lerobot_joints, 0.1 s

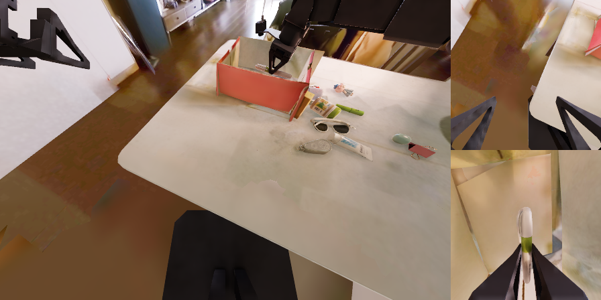R joints -94 26 105 -59 -95 27 69, 700 -145 60, 10 16 -98, 86 -51 0, 16. L joints 85 -74 -65 132 78 56 -89, 477 333 195, 51 0 -86, 1 -100 0, 99. Torso joints 160. Base. Camera 217 26 328, 50 -1 -87, 0 -100 1
{"right_j1.pos": -94.3, "right_j2.pos": 25.9, "right_j3.pos": 104.6, "right_j4.pos": -59.5, "right_j5.pos": -95.2, "right_j6.pos": 26.8, "right_j7.pos": 69.2, "right_grip.pos": 16, "left_j1.pos": 84.8, "left_j2.pos": -73.7, "left_j3.pos": -65.0, "left_j4.pos": 131.8, "left_j5.pos": 77.5, "left_j6.pos": 56.2, "left_j7.pos": -88.6, "left_grip.pos": 99, "t1.pos": 160.0, "forward.pos": 0.0, "left.pos": 0.0, "turn_left.pos": 0.0}

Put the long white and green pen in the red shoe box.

{"right_j1.pos": -93.6, "right_j2.pos": 25.4, "right_j3.pos": 104.8, "right_j4.pos": -58.8, "right_j5.pos": -94.4, "right_j6.pos": 27.5, "right_j7.pos": 68.4, "right_grip.pos": 0, "left_j1.pos": 84.8, "left_j2.pos": -73.7, "left_j3.pos": -65.0, "left_j4.pos": 131.8, "left_j5.pos": 77.5, "left_j6.pos": 56.2, "left_j7.pos": -88.6, "left_grip.pos": 99, "t1.pos": 160.0, "forward.pos": 0.0, "left.pos": 0.0, "turn_left.pos": 0.0}
